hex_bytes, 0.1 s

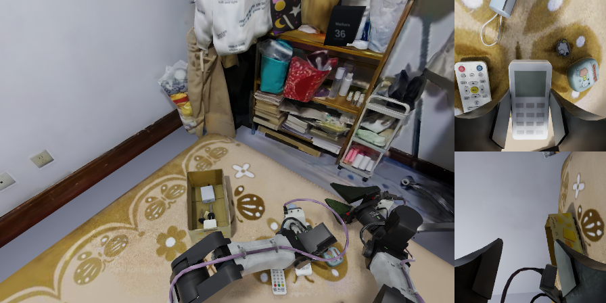R 320 619 418, -37 7 93, 3 100 -6, 70. L 232 792 310, 26 80 54, 96 -29 -2, 49. Camera 866, -1 72 70, 100 1 0

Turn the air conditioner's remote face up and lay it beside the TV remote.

8008008008008008003217E081881782C805818EA3
